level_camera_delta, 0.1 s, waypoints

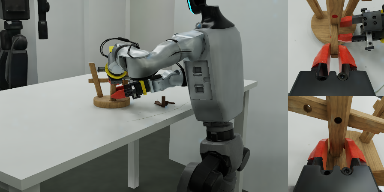R -105 303 1328, -96 24 -11, -17 -20 96, 24. L -97 249 1266, -12 58 81, 99 -1 15, 10. Camera 352, 0 23 97, 100 -1 0

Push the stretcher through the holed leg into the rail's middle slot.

R500500500499500501499 L498502504500499500490
